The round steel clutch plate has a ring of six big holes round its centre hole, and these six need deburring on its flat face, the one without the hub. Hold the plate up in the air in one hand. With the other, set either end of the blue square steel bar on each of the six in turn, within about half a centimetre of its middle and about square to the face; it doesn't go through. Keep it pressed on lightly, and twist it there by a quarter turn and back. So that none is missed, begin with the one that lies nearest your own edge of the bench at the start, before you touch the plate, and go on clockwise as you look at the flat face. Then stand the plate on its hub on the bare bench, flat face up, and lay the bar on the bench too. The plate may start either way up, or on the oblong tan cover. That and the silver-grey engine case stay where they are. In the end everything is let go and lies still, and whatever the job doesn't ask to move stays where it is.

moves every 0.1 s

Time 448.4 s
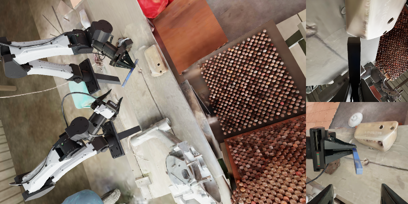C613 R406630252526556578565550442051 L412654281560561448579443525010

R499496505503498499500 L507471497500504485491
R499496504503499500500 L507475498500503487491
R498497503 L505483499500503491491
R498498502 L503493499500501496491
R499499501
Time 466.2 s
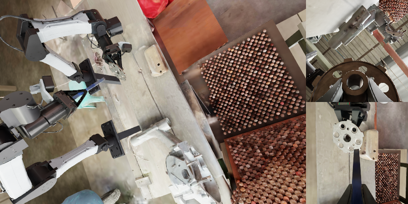C613 R396600254515585551581460543010 L398647278544521413574436522026

R508502523 L506480490481497523490
R505509517500499500491 L506481491481497523490
R504511514 L506481490482497522490
R503510510 L505483493485497517490
R503514508498501501491 L504484496488496513490
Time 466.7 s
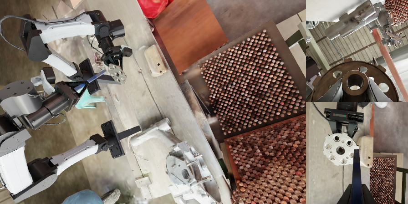C613 R398600261515583553579458544010 L399644275540519410584454528026

R503515507498502502491 L504485498489496510490
R503517507497502502491 L504486499490496508490
R503517507497503502491 L504486499491497507490
R503517507498503502491 L504487499492497507490
R504516506498503502491 L503488499493497506490
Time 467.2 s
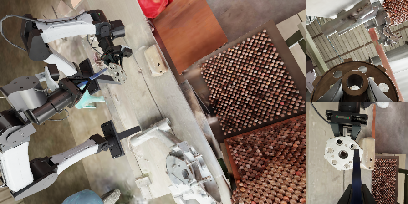C613 R398603264513584552580459545010 L400643275541516410585459532026

R504514504498503501491 L500491498494498505490
R504511503498503501491 L499494498496499504490
R503510501498503501491 L499496499498500503490
R503510500497503501491
R503510500497502501491
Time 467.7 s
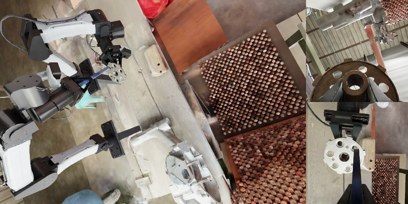C613 R399604265513584553580460544010 L401640275542513410586464535026

R502510499497502500491
R502509499497502500491 L499502500
R502505499 L499502500
R502501500 L499502500
L499502500
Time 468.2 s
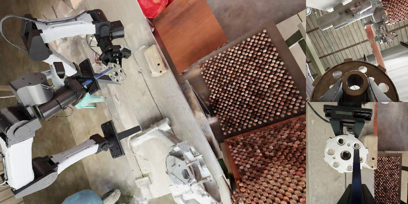C613 R399607264514586550581461543010 L401640275542513410587464535026

L499502500
L499502500
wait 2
R499499497503497499491
R499499495505494498491
R499502497505495498491
